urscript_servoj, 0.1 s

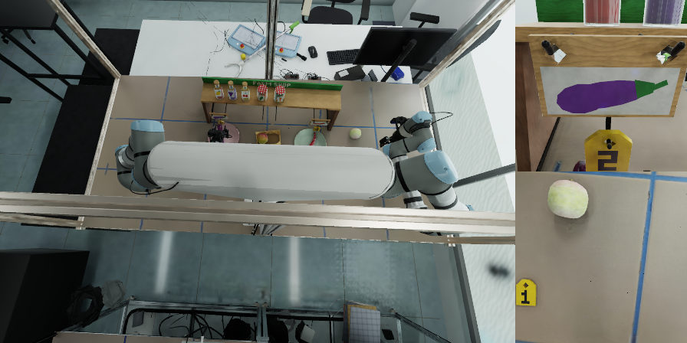R joints 84 -109 115 -93 136 1, 354 -744 226, -5 3 -100, 10 -99 -4, 88. L joints -17 -98 -94 -144 -36 -68, 508 318 115, 93 -4 -37, -4 -100 1, 62. Camera -233 23 1540, 29 2 -96, 4 -100 -1
servoj([1.4621, -1.9010, 2.0091, -1.6243, 2.3801, 0.0162]) # right
rq_move(0) # right
servoj([-0.2991, -1.7056, -1.6472, -2.5101, -0.6321, -1.1903]) # left
rq_move(75) # left

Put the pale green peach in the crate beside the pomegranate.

servoj([-0.2694, -1.6226, -1.8335, -2.3796, -0.6146, -1.2201]) # left
